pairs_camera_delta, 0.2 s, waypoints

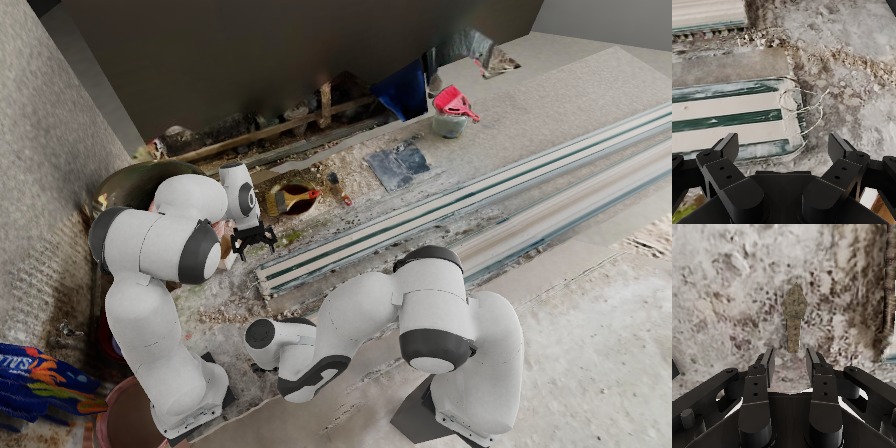R -174 424 1115, -1 54 84, 92 -32 21, 32. L -260 106 1248, 13 84 52, -95 25 -17, 85. Camera 1215, 0 -54 -84

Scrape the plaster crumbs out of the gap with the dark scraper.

R: position x=+2 y=+0 z=+0 rotation rx=+0.0 ry=+0.2 rz=-0.1 grip=+1 | L: position x=+0 y=+0 z=+0 rotation rx=+0.1 ry=-0.1 rz=+0.0
